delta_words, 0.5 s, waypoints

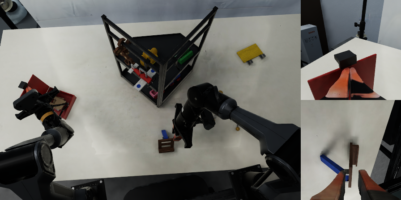R 89 765 121, -23 90 -36, 12 -34 -93, 21. L -448 734 280, -64 20 74, 76 1 65, 0. Camera 874, -1 95 31, 100 1 0

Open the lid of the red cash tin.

R right 0 tipaway 0 open 1 L left 17 up 7 away 7 tipaway 2 tipleft 1
